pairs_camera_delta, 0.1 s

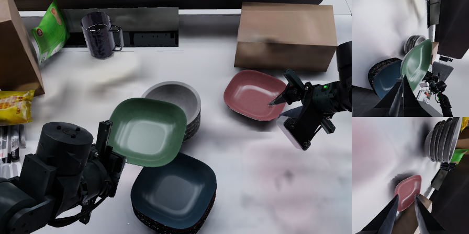R 221 -18 784, -58 15 80, -64 -69 -33, 36. L -93 76 628, 36 -15 92, 27 -93 -26, 3. Camera 708, -2 -60 -80

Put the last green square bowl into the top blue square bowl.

R: position x=+30 y=-29 z=+31 rotation rx=-1.3 ry=-0.1 rz=-1.1 grip=-6 | L: position x=+29 y=+45 z=-9 rotation rx=+2.3 ry=+6.1 rz=+7.4 grip=-3
